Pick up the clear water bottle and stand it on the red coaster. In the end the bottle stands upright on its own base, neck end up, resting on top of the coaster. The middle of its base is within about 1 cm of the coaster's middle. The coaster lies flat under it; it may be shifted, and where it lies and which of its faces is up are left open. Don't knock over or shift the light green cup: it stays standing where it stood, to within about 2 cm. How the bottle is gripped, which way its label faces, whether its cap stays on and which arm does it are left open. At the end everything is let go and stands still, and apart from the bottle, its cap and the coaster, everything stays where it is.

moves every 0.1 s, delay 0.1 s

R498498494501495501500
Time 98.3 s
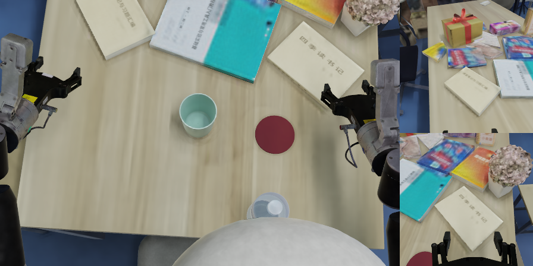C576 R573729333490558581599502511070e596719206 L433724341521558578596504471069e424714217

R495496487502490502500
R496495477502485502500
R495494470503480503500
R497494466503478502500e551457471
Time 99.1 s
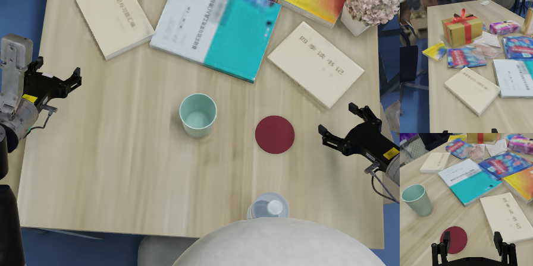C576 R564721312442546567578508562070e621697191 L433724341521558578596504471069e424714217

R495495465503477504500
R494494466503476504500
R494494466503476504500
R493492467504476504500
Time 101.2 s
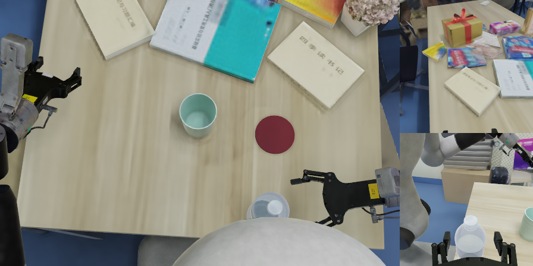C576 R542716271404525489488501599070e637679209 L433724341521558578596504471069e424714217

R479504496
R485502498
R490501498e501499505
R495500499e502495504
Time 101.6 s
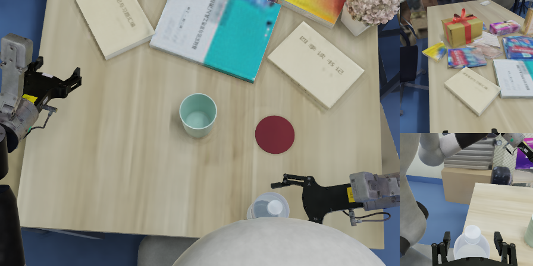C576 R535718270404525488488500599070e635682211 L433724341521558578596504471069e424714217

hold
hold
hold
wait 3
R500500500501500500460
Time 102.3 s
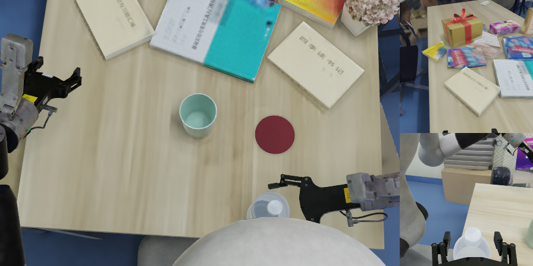C576 R534718270404525488488500599070e636681212 L433724341521558578596504471069e424714217

R500500500501500500460
R500500500500500500460
R500501500500500500461
R500501500500500500473
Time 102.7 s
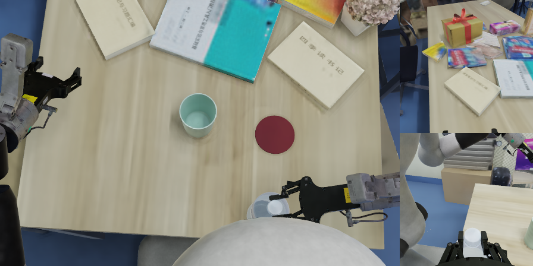C576 R534717270404525488488500599026e636681212 L433724341521558578596504471069e424714217

R500500500500500500476
R500500500500500500476
R500500500500500500476
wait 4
R501491503500502500490
R501481507500504500490
R504478523500507500490
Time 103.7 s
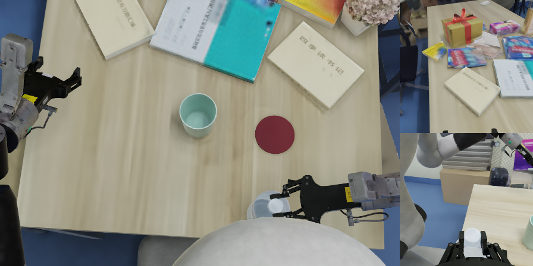C576 R534715271404525490490500599025e636680212 L433724341521558578596504471069e424714217

R506479538500508500490
R508485551501510500490
R508489556502511500490e492517518
R508495557501511501490
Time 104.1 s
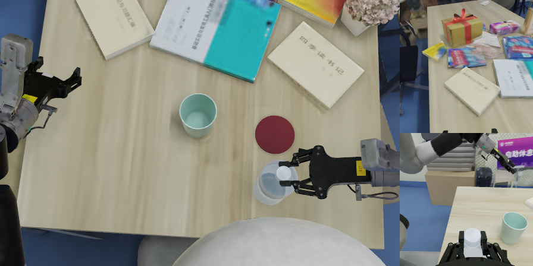C576 R537709286403526502502500600025e636682215 L433724341521558578596504471069e424714217

R508497558501511501490
R507501553501510500490
R506503548501509500490
R504505534501506501490
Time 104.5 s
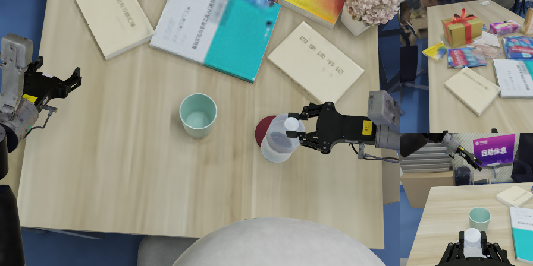C576 R541710308405526517517500598025e632689223 L433724341521558578596504471069e424714217

R502506523501504501490
R501504511
R500500504
hold
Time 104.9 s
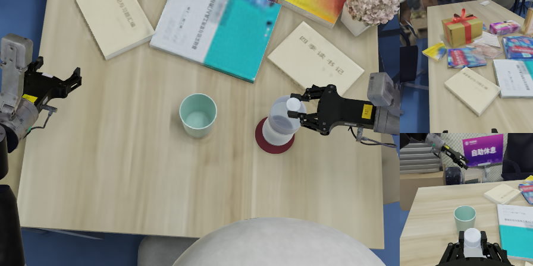C576 R543712316406525522522500598025e629692227 L433724341521558578596504471069e424714217

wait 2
R499503500
R499507498
R499510498
R499511498
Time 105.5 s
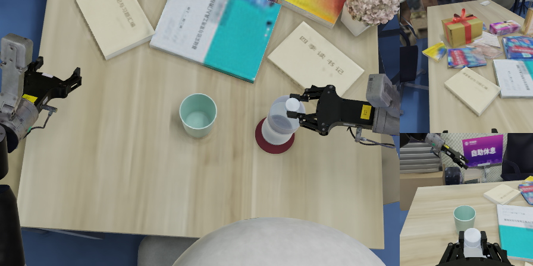C576 R542713316406525522522499597025e629693227 L433724341521558578596504471069e424714217

R500509499
R500507499
R500505499
R500504499
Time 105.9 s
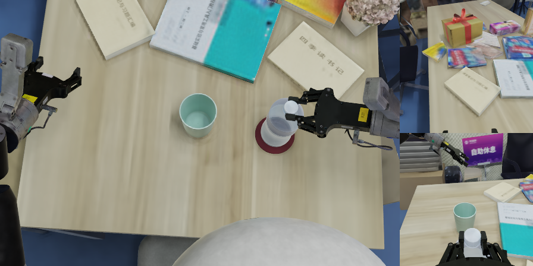C576 R542716316406525522522499597025e628694226 L433724341521558578596504471069e424714217

R500503499
hold
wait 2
R500500499499500500540
R500500500500500500540
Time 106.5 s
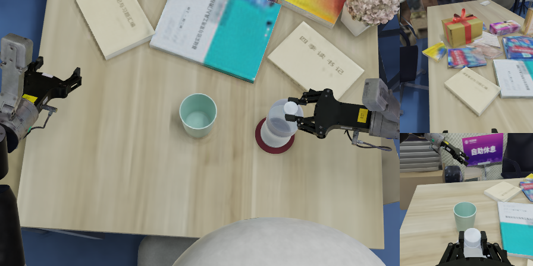C576 R542717316406525522522499597028e628694226 L433724341521558578596504471069e424714217

R500499500500500500539
R500499500500500500519
R506497499500500500506
R511494498
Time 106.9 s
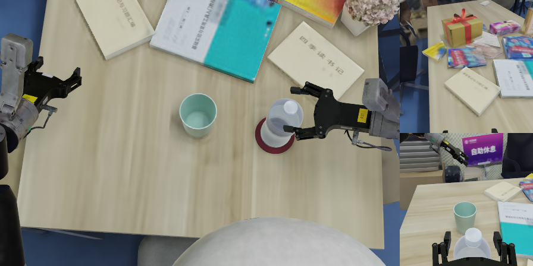C576 R542717315406525522522499597068e628693226 L433724341521558578596504471069e424714217

R525487496
R535482493
R539479494
R539478493e519465489
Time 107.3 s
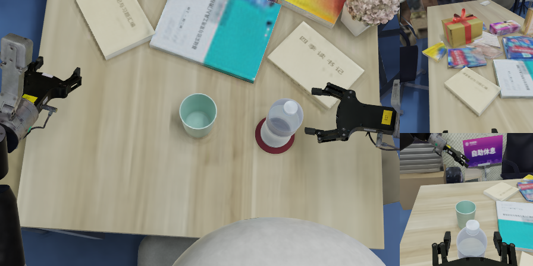C576 R553711313405524522522500598069e632687223 L433724341521558578596504471069e424714217

R530483495e515469493
R521491498
R509495499
R504498500
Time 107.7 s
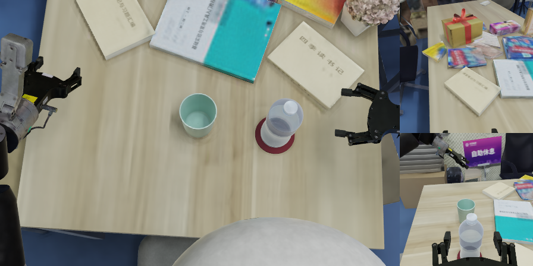C576 R563705311406525522522499598069e637678220 L433724341521558578596504471069e424714217

hold
hold
hold
hold
hold
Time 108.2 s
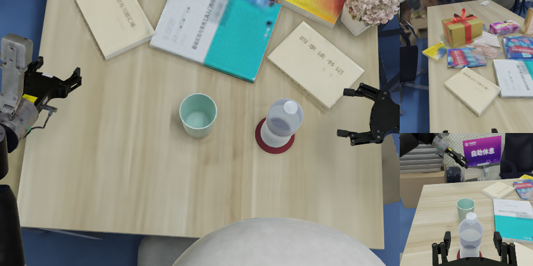C576 R563705311406525522522499597069e638677219 L433724341521558578596504471069e424714217

hold
hold
hold
hold
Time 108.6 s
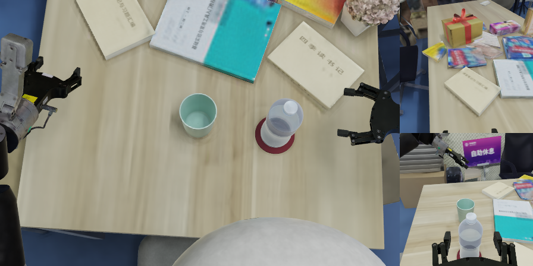C576 R563704311406525522522499597069e638677219 L433724341521558578596504471069e424714217

hold
hold
hold
hold
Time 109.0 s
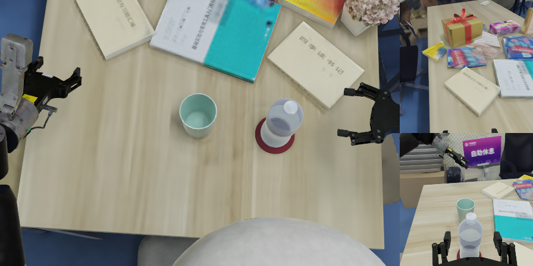C576 R563704311406525522522499597069e638677219 L433724341521558578596504471069e424714217

hold
hold
hold
hold
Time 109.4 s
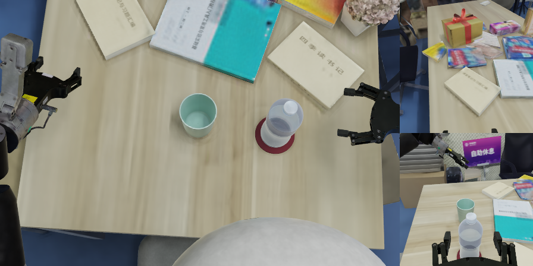C576 R563704311406525522522499597069e638677219 L433724341521558578596504471069e424714217

done
